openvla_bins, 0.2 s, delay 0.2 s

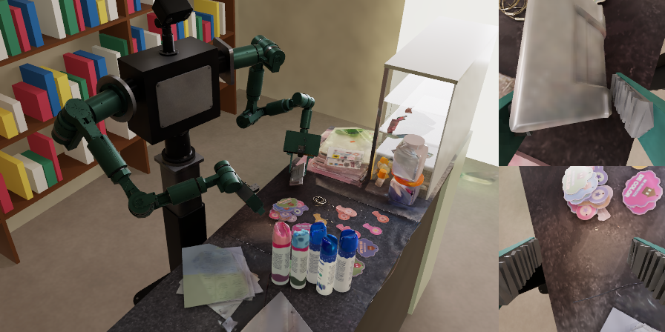R 17 139 1832, 35 45 82, 60 57 -56, 79. L 206 21 2152, -16 99 1, -98 -16 7, 56. Base. Camera 1281, 0 -83 -56

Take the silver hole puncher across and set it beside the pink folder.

128 128 128 128 128 128 254 127 136 133 128 127 129 111 128 128 128
